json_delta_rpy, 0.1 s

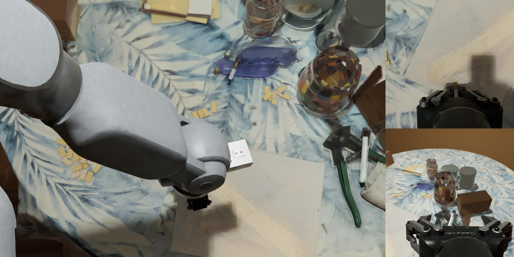R 306 -330 186, 80 23 -56, 28 -96 1, 102. L 312 32 16, -1 0 -100, -96 -28 1, 9. Camera 136 31 1041, 29 0 -96, 1 -100 0

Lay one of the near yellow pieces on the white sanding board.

{"left": {"position": {"x": -0.2, "y": 0.1, "z": 0.4}, "grip": 0.23}}
